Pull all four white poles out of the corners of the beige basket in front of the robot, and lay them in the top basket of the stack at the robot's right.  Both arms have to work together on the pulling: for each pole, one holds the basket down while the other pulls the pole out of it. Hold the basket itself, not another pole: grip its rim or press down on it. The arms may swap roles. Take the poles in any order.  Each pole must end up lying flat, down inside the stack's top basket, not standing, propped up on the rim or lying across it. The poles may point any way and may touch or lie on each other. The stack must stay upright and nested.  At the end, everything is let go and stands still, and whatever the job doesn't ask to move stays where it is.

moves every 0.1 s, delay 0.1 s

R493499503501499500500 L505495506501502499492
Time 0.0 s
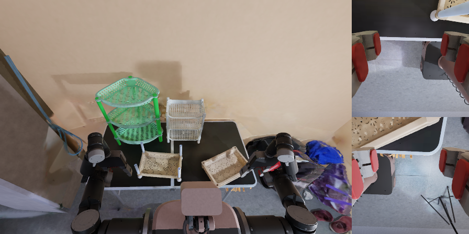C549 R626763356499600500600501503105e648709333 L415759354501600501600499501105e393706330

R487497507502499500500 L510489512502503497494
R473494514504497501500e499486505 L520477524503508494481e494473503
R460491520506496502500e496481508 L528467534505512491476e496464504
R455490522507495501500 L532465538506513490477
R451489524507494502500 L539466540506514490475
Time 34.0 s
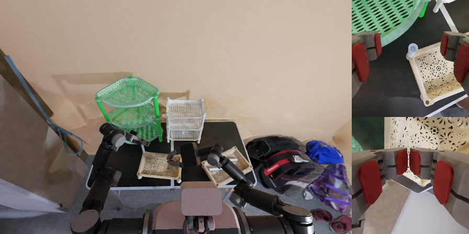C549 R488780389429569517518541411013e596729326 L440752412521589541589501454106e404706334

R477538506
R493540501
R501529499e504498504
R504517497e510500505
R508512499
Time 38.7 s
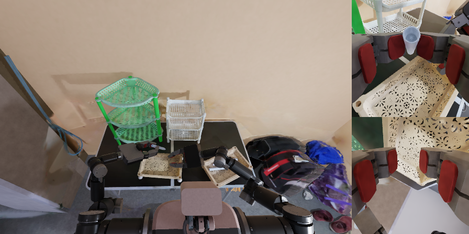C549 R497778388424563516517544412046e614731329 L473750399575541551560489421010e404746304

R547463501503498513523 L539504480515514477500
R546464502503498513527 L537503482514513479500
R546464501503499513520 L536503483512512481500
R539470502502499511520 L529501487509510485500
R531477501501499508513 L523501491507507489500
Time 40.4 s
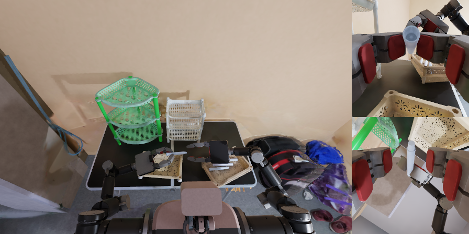C549 R525753390409537519505555416065e642737320 L499752387595484528528500404010e413748305

R477508503501500499483
R483507503500500499496
R489504501500500500492
R494502501500500500494
R498500501500500500487
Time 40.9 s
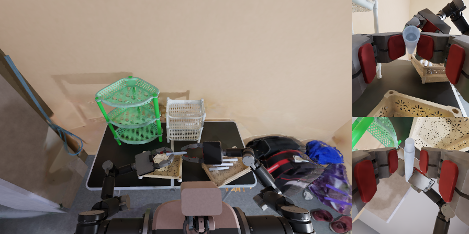C549 R516756391410538520505555417036e637738321 L499752387595484528528500404010e413748305

R498501500500500500492
R497501500500500500495
R497501501500500500496
R497501501500500500493
R498501501
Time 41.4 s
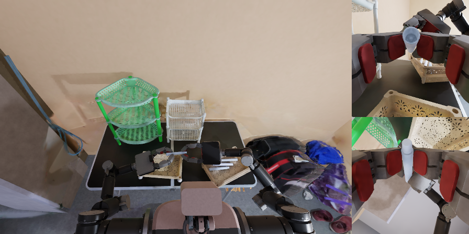C549 R514757390410538520505555417013e635738321 L499752387595484527528500404010e413748305

R499501501
hold
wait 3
L500501500500500500530
L499501500500500500530
L498500499500500500530
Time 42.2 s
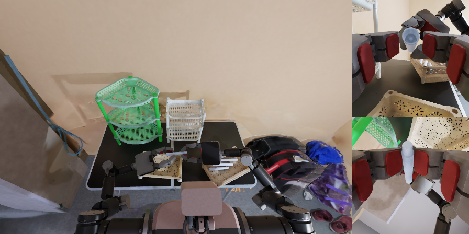C549 R514757391410538520505555417013e635738321 L499752387595484527528500404034e412748305

L497500499500500500520
R508502501 L489501497500500500519
R516503502 L482502495500500500512
R534506504498501499500 L466502492500500500533
R549509504497502498500 L451500488500500500529
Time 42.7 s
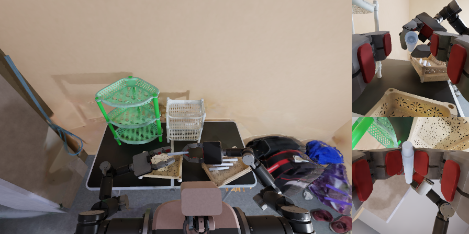C549 R519758391410539519506555417013e638737321 L493751385595483527527500404082e409747304

R557508497492504493500 L451493489500499501515
R560506489486505489500 L456486489500500501505
R560503485485506488500 L470489493
R561503484485507487500 L483493496
R559502484485506488500 L491496498
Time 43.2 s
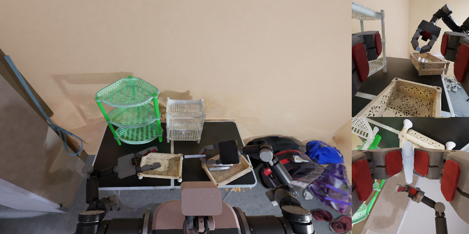C549 R549762387420557516505534406013e654728320 L472747379595484527527500404106e398745301

R558502485486505489500e516473504 L498499500
R558507486490504492500e516483496
R556510488493503494500
R549512491496502497500
R540511494
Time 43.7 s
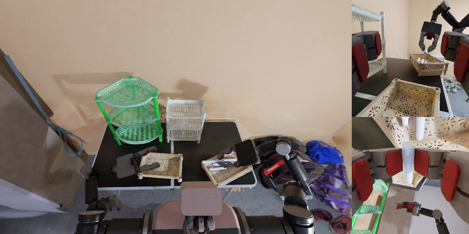C549 R580766379431572509503514401013e664717319 L471746379595484527527500404106e397745300

R526508495
R515505497
R507503499
hold
hold
